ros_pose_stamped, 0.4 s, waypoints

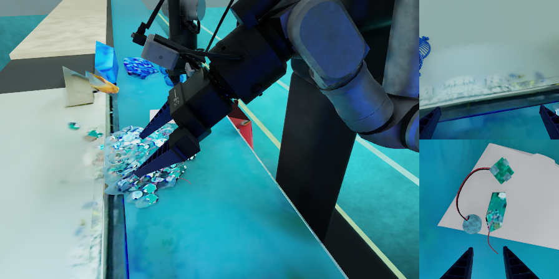R 260 -353 67, -1 0 -100, 99 13 -1, 32. L 438 234 237, 80 -9 -59, -14 -99 -5, 103. Camera 445 614 481, -24 -82 -52, -96 28 0
right_pose: {position: {x: 0.2603, y: -0.3533, z: 0.0674}, orientation: {x: -0.659, y: -0.752, z: 0.002, w: 0.003}}
right_gripper: {position: 0.0316}
left_pose: {position: {x: 0.4382, y: 0.2337, z: 0.2368}, orientation: {x: 0.888, y: -0.074, z: 0.453, w: 0.012}}
left_gripper: {position: 0.1034}

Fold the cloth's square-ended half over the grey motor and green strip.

right_pose: {position: {x: 0.3502, y: -0.3446, z: 0.0566}, orientation: {x: -0.725, y: -0.689, z: 0.001, w: 0.001}}
right_gripper: {position: 0.0312}
